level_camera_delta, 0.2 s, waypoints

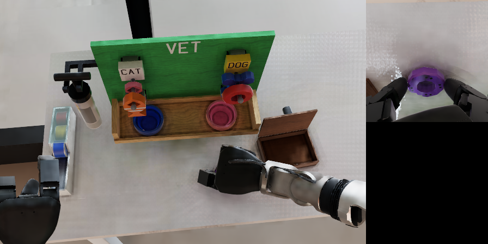R 91 764 250, -5 94 34, -100 -2 -8, 50, tips -14 52 130, -16 112 127, -47 42 59. L -231 591 197, -23 43 87, 47 -73 49, 46, tips 10 56 126, 10 111 133, 45 42 55. Camera 776, 0 90 44, 100 0 0

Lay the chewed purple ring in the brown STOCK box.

R503491500500501499480i500500500m500500500 L500500500500500500505t500501500i500500500
